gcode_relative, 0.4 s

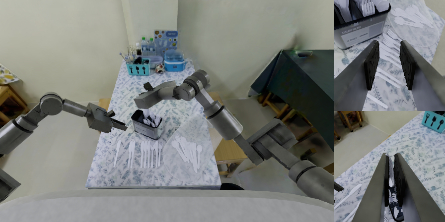R 614 119 343, 58 56 -59, 68 -73 -3, 5. L 517 217 223, 14 -66 -73, -81 -50 29, 24. Base. Head 0 49. Camera 61 2 868, 66 0 -76, 0 -100 0

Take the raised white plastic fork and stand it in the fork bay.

T1 G91 G1 X13.6 Y-13.4 Z-15.7 A-3.9 B-5.0 C1.9 S2.0
T2 G91 G1 X0.0 Y0.0 Z0.0 A0.0 B0.0 C0.0 S24.5
